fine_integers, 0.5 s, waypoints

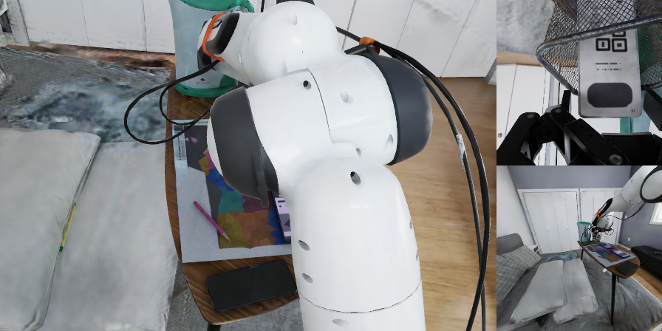R 828 -1 123, 69 -2 -72, 4 100 0, 75. Camera -111 202 702, 70 -15 -70, -12 -99 10
82765,-117,12281,429,23775,-143,7545

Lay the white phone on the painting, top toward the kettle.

83035,-38,12426,384,23741,-219,4998
